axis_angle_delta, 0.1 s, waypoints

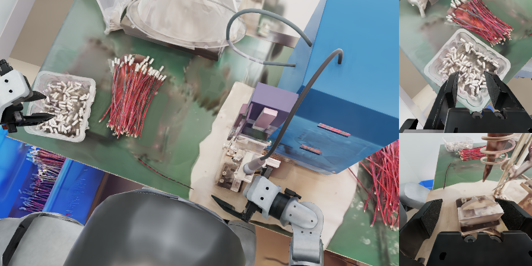R 164 -44 19, 19 92 -35, 98 -21 0, 82. L 189 342 70, 43 -44 -79, -70 -71 2, 40. Camera 100 -7 712, 20 6 -98, 30 -95 0

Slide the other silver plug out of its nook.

right position: -0.2 0.0 -0.4; rotation: -0.73 0.26 0.63 0.8
left position: 0.4 -0.8 4.4; rotation: -0.74 -0.67 -0.07 2.4; gripper: 4.0
